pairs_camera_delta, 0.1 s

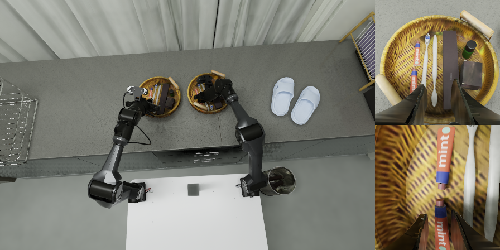R 75 -135 1092, -41 20 89, 88 -16 44, 20. L -181 -112 939, 15 -40 90, 98 15 -9, 21. Camera 1017, -3 -33 -94

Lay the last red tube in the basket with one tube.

R: position x=+10 y=-14 z=-51 rotation rx=+5.3 ry=+0.0 rz=+0.3 grip=-1 | L: position x=+0 y=+0 z=+0 rotation rx=+0.0 ry=+0.0 rz=+0.1 grip=-1
